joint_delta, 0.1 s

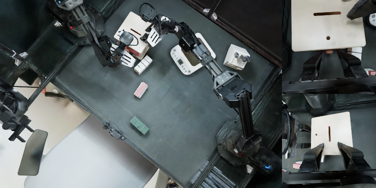R joints -19 39 -32 31 51 -31, 114 172 125, -21 62 -76, 98 9 -20, 42. L joints -20 3 39 34 68 -134, 19 204 54, 57 5 -82, 9 -100 0, 43. Camera -243 -85 1218, 12 9 -99, 61 -79 0

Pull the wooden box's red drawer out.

R499498504493509502501 L504505509501499498499
